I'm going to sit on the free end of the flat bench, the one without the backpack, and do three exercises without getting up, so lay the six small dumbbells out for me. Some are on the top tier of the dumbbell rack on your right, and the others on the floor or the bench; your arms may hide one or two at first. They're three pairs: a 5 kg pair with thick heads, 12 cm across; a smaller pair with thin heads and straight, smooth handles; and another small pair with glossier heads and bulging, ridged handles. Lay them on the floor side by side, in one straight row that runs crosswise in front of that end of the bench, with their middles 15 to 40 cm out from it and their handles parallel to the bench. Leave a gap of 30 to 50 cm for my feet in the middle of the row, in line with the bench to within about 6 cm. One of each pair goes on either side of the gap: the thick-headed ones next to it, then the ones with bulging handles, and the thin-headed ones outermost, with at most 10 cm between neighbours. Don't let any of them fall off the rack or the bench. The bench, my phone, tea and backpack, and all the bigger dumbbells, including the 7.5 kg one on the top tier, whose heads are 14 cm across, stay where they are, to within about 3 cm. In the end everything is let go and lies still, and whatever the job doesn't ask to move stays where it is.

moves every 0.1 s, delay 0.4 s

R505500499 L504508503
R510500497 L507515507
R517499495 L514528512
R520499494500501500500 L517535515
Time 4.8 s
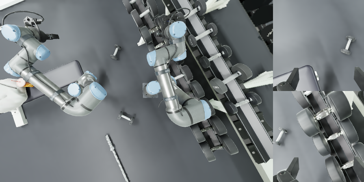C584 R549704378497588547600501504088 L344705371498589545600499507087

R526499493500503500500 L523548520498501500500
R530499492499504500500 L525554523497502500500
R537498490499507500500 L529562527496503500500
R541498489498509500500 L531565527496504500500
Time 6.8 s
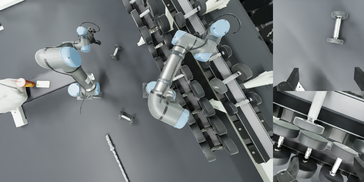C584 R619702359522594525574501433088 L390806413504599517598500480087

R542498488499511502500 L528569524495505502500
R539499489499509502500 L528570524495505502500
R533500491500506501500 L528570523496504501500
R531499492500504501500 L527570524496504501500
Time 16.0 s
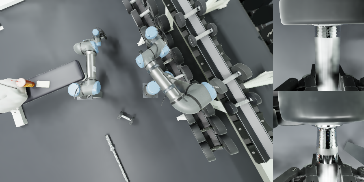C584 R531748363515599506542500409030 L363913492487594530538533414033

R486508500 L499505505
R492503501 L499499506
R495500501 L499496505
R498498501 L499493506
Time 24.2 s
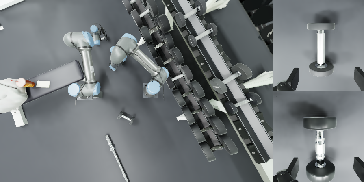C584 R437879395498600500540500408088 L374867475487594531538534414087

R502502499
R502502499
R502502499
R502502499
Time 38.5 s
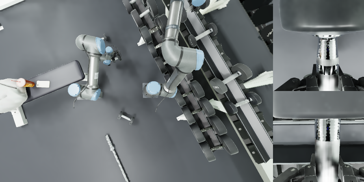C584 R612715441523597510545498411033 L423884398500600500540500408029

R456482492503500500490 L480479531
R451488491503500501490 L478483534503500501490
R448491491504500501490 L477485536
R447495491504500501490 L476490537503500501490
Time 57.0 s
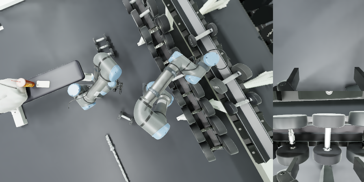C584 R616726320516597516546507412088 L441862299501600504476504403087

R557477447 L519503420498507500500
R558478448499500498500 L518504420499506500500
R560481449499500498500 L517507420499505501500
R560483449 L516509420499505501500
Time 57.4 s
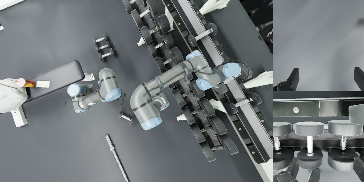C584 R638714297519597515546504412088 L450862266501600502464502407087

R562485451499500498500 L516515421499504500500
R563486451 L514520421499503500500
R564488453 L513530428
R565490453500500499500 L511536433500502501500
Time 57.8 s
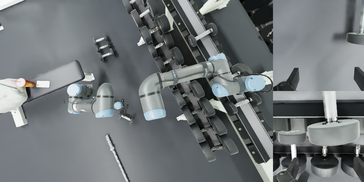C584 R660706279522597513547502412088 L457864237500600501457501410087

R560493457 L508543448
R556494461 L506544459
R547496469 L503543478
R542498473 L502541487
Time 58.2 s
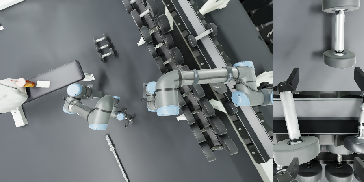C584 R681702264523596513547501412088 L463872212500600500455500411087

R530499480 L500533496
R524500484 L500527498
R512500492 L499515501
R506501497 L499507501
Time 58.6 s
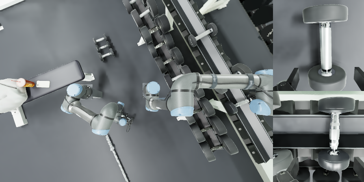C584 R702699250524596513547500412088 L465889198500600500454500411087

hold
hold
hold
hold
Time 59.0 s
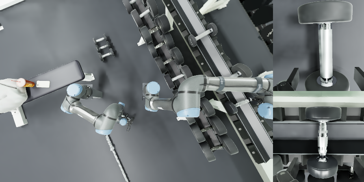C584 R708699246524596513547500412088 L466895198500600500454500411087

R502509500 L500507498500499500500
R503516501 L501513496
R505528503500501500500 L502525494500498500500
R505532504 L502532495
R506537504500502500500 L501539497
R507538504 L500539499
R508539505 L500535499500499500476
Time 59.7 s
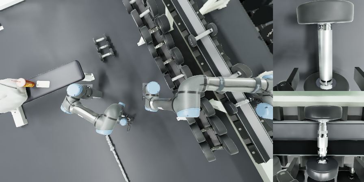C584 R709703246524596513547501412088 L466898197500600500455500411087

R509541505 L500529499500499500476
R509540505 L500521500500499500476
R509538504 L499516500500500500491
R508531503499501500475 L499508500
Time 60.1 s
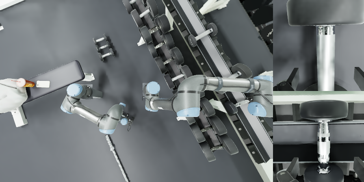C584 R712716248524596513545501411088 L466912196500600500456500410087

R507526503499501500475 L500504500
R505519502500500500477
R503515502500500500492
R501508501
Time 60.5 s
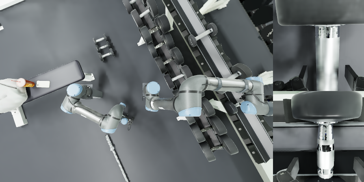C584 R715731250524596513545500411087 L466919196500600500457500410063

R500504500
hold
hold
R500501499500500500460 L500500500500500500460
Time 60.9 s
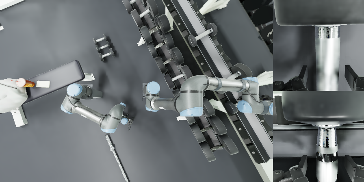C584 R716737250524596512544500410063 L466919196500600500457500410063

R500501500500500500460 L500500500500500500460
R500501500500500500460 L500500500500500500460
R500500500500500500460 L500500500500500500460
R500500500500500500469 L500500500500500500466
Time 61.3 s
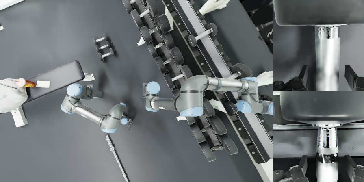C584 R716737250524596512544500410062 L466919196500600500456500410062

R500500500501500500471 L500500500500500500466
R500500500501500500471 L500500500500500500466
R500500500500500500471
hold
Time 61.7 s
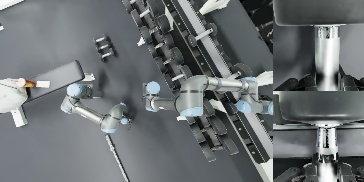C584 R717737250525596512544500410029 L466919196500600500456500410033

hold
hold
hold
hold
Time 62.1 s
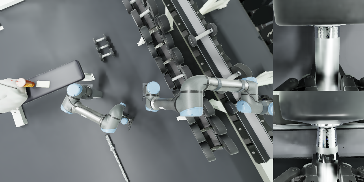C584 R717737250525596512544500410030 L466919196500600500456500410034

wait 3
R500499500 L501500500
R500498500 L501499500
R499496500 L502499499
R499495500 L503499499
R499491499 L503498499
R499487499 L504498498
R499480499 L504498498
R499476498 L505497498
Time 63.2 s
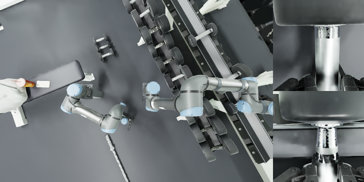C584 R716737250524596512544500410030 L466919196499600500456500410033

R499472498 L505497498
R498473498 L506497497
R498473498 L506496497
R497473498 L506496497
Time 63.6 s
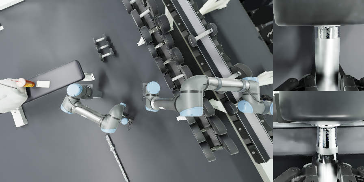C584 R715734250523597512544500410030 L466919196499600500456500410034

R498472498 L506495497
R497472499 L506495497
R498472498 L506494497
R497473498 L506492497
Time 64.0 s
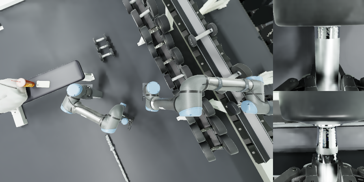C584 R714728249523597512544500410030 L466919196498600501456500410033

R498473498 L506489497
R497473498 L506487497
R498475498 L507485497
R498477498 L507484497
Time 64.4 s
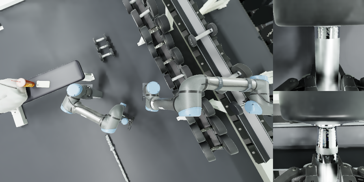C584 R713721249523597512544500410030 L466919196498600501456500410033

R499483500 L507483497
R500488500 L506483497
R500493500 L506484497
R500493500 L507486497
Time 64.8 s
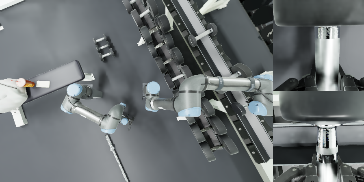C584 R712715248523597512544500410030 L466916196498600501456500410033

R500493500 L507488497
R500492500 L506489497
R500492500 L506491497
R500494500 L506493497
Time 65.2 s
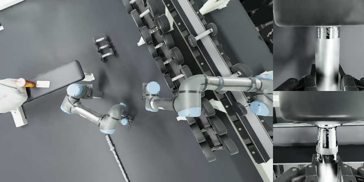C584 R712713248523597512544500410030 L466912196498600501456500410033

R500494500 L506495497
R500494500 L506495497
R500495500 L506495497
R500495500 L506495497
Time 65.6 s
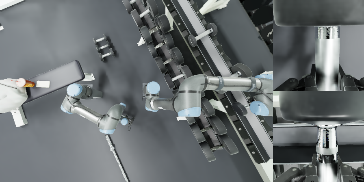C584 R712713248523597512544500410030 L466911196498600501456500410033

R500495500 L506495497
R500495500 L506495497
R500495500 L506495497
R501496500 L506495497
R501497500 L506495497
R501497500 L506495497
R500498500 L506495497
R500498500 L506495497
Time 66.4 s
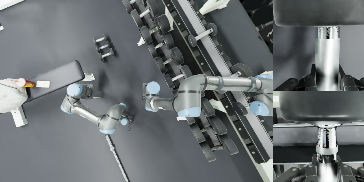C584 R712712248524596512544500410030 L466911196498600501456500410033

R500498500 L506495497
L506495497
L506495497
L506495497
L506495497
L506495497
L506495497
R496499498 L506494499
R491499496 L506493502
R483500494 L506492506
R480501493 L507491508
R473501490 L506490513
R470501489 L505490516499499498490
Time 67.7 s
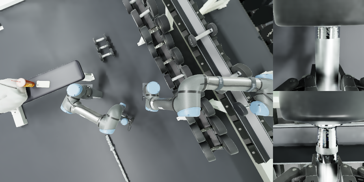C584 R711711248525596512544500410030 L466911197498600501456500410033

R462503487 L505489520499498498490
R459503486 L505488522499497498490
R452505483 L505487527499495498490
R450506482 L505486530499494498490
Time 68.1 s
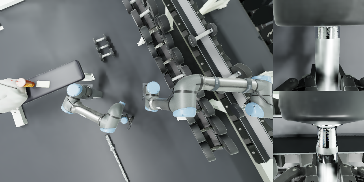C584 R704711245525596512544500410030 L465910201498600501456500410033

R447509481500500501490 L504486534500493499490
R446510481 L504485536500492499490
R445512482500500502490 L504484541500489498490
R446513482 L504483544499488498490
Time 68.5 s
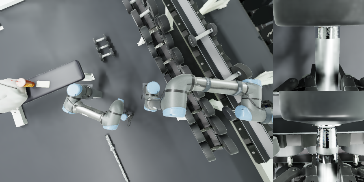C584 R685713238525596512544500410030 L464907213499600500462500408033

R447515482 L503483547499486498490
R446517482500500501490 L502483548499485498490
R447519483499500502490 L502484547500484498490
R448521483 L502485546500484498490
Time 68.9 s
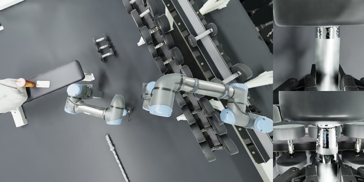C584 R666716231523597512544500410030 L463902228499600501474500404033

R449523483 L502486546500484499490
R448524483500501501490 L500486547500484499490
R449526485 L500487547500484499490
R450528485499500502490 L499487548500484498490
